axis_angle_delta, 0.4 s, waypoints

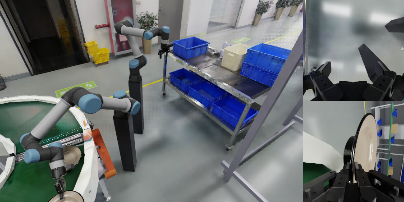R -138 -1069 158, 40 -76 -51, 24 -45 86, 8. L 331 296 409, -2 -1 -100, -66 -75 2, 85. Camera 409 -1406 1165, -10 77 -62, 99 12 0

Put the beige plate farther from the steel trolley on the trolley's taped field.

right position: 28.5 5.9 3.4; rotation: 0.04 0.01 1.00 24.3; gripper: 0.0
